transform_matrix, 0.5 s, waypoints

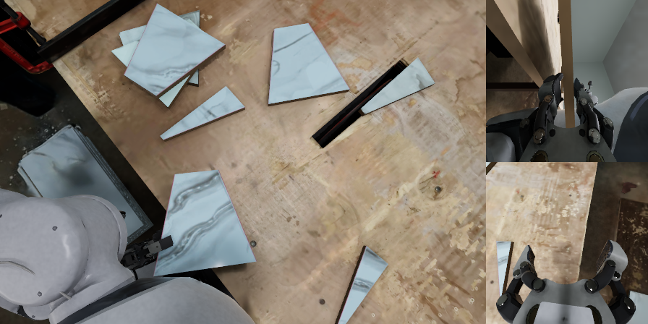R 453 -343 164, 78 21 -59, 28 -96 2, 121. L 52 205 60, 99 -16 -2, 1 -1 100, 18. Camera 180 129 753, 14 18 -97, 82 -57 2
right matrix: 0.567 0.279 0.775 0.453 0.180 -0.960 0.214 -0.343 0.804 0.018 -0.595 0.164; gripper: 0.121
left matrix: 0.161 0.014 0.987 0.052 0.987 -0.011 -0.161 0.205 0.009 1.000 -0.016 0.060; gripper: 0.018

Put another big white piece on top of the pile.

left matrix: -0.394 -0.006 0.919 0.159 0.919 -0.010 0.394 0.302 0.006 1.000 0.010 0.085; gripper: 0.000
